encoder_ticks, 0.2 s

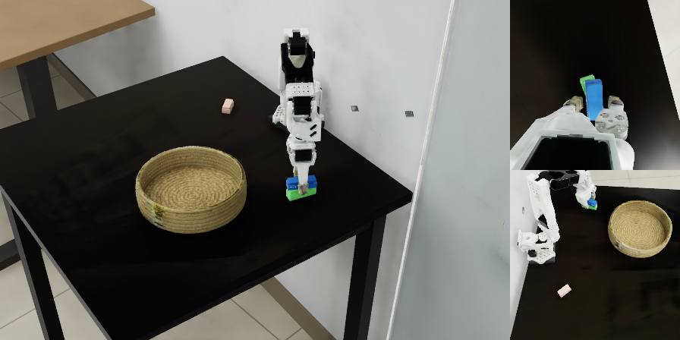R joints -49 9 18 54 8, 152 178 27, 11 13 -99, 58 80 17, 32. Camera 909 871 854, -53 -58 -61, -74 68 0
1486,2146,2253,2659,2135,32

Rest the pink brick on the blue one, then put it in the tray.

1484,2129,2239,2675,2134,33
